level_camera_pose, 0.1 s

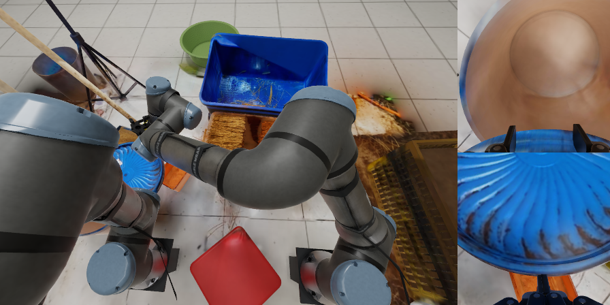R -308 705 363, -26 93 -25, -65 3 76, 0. L -556 700 151, 21 97 14, -64 2 77, 60. Camera 1015, -2 89 45, 100 3 0
R423676341474593475435503576000 L361675288521597514436502577060

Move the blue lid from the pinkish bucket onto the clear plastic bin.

R427675341473593475436502577000 L366675291522597514438503579060
